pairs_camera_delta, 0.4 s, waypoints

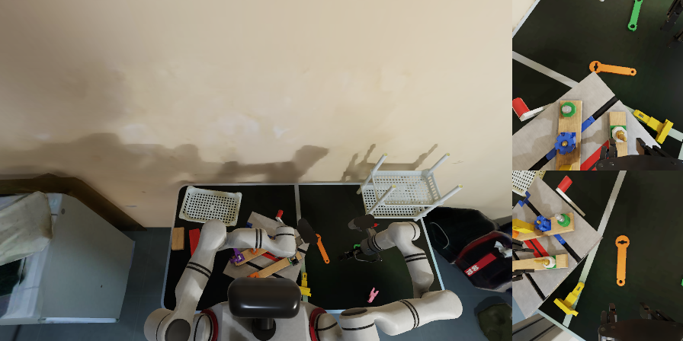R 357 347 1158, -33 48 81, 87 -17 46, 41. L 142 344 1154, 16 42 89, 45 77 -45, 34. Camera 1329, 0 -50 -87

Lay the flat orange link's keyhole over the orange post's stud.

R: position x=-7 y=+10 z=+14 rotation rx=+14.4 ry=+1.6 rz=+3.2 | L: position x=-25 y=-17 z=-25 rotation rx=+4.0 ry=+5.6 rz=+8.9 grip=-1
